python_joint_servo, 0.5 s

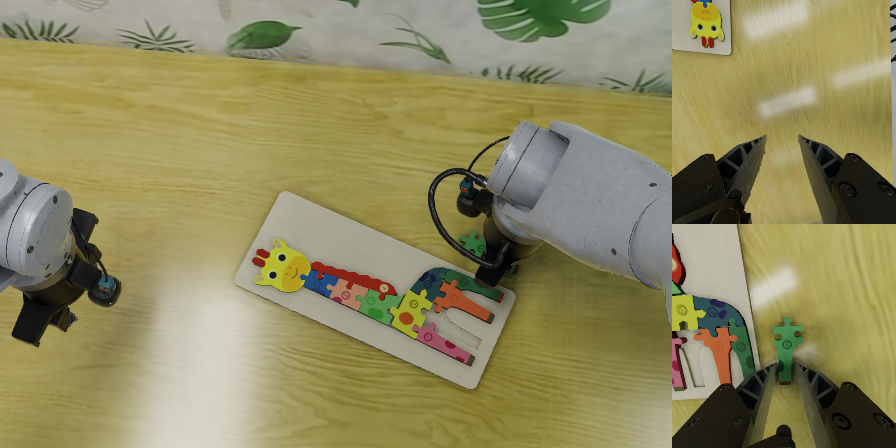R joints 4 -78 -60 -66 89 34 25, 461 -134 17, 0 0 -100, 91 -42 0, 20. L joints -13 -13 35 -108 -3 17 -66, 327 337 122, 0 0 -100, -97 23 0, 37. Camera 100 27 1084, 34 4 -94, 11 -99 0
right.servo_j([0.077, -1.359, -1.046, -1.157, 1.559, 0.593, 0.438])
right.gripper.move(0.020)
left.servo_j([-0.219, -0.235, 0.616, -1.892, -0.051, 0.291, -1.153])
left.gripper.move(0.037)

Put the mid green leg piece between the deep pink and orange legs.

right.servo_j([0.077, -1.360, -1.047, -1.157, 1.564, 0.595, 0.435])
right.gripper.move(0.005)
